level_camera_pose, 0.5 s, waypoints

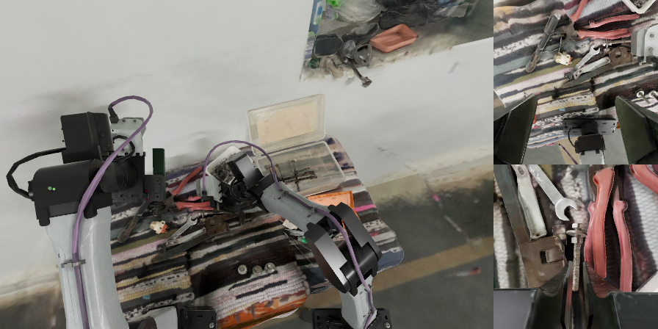R -107 830 262, -81 58 -11, -12 2 99, 12. L -236 567 224, -1 87 48, 100 2 -2, 87. Camera 875, -1 90 44, 100 1 0
R473708315419558489488502599012 L441642306499587548600502498087

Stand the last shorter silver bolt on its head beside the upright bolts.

R474715315419558490488501599012 L441642306499587549600502498087
